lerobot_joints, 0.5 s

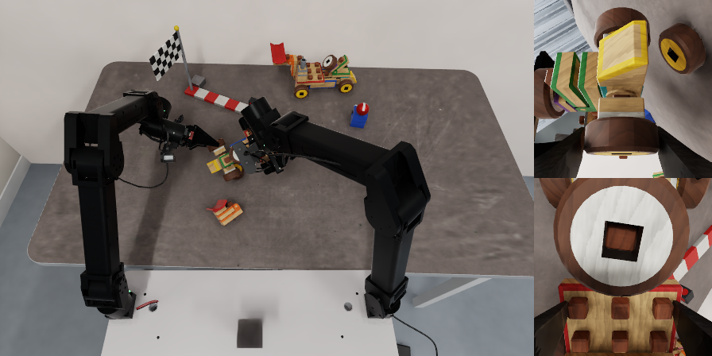R joints 41 107 83 -31 10 -84, 391 -15 132, 52 23 -82, 69 45 56, 77. L joints -6 133 101 -65 71 -140, 406 105 112, -13 -94 -31, 53 19 -82, 51. Camera -142 -32 836, 52 -1 -86, 0 -100 1
{"right_j1.pos": 41.0, "right_j2.pos": 107.4, "right_j3.pos": 83.2, "right_j4.pos": -31.5, "right_j5.pos": 10.1, "right_j6.pos": -83.8, "right_grip.pos": 88, "left_j1.pos": -5.6, "left_j2.pos": 133.1, "left_j3.pos": 100.5, "left_j4.pos": -65.4, "left_j5.pos": 71.3, "left_j6.pos": -140.0, "left_grip.pos": 58}

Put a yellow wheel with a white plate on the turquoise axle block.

{"right_j1.pos": 40.8, "right_j2.pos": 106.9, "right_j3.pos": 84.3, "right_j4.pos": -26.2, "right_j5.pos": 10.5, "right_j6.pos": -81.8, "right_grip.pos": 41, "left_j1.pos": -6.6, "left_j2.pos": 131.3, "left_j3.pos": 96.5, "left_j4.pos": -60.9, "left_j5.pos": 69.1, "left_j6.pos": -145.0, "left_grip.pos": 11}
